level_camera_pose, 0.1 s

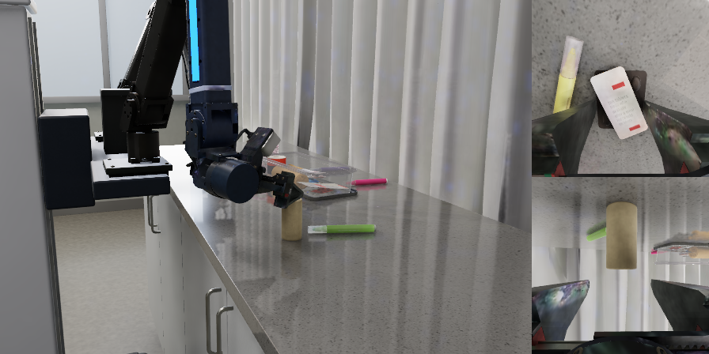R 34 216 907, 72 31 62, -65 1 76, 74. L -187 298 1541, 1 100 -2, -78 2 63, 53. Camera 311, 0 20 98, 100 0 0
R509554477572531562435501576074 L453574635501600498422502563053

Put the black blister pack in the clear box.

R509554477572531562435500576074 L452566636500600499422501563037
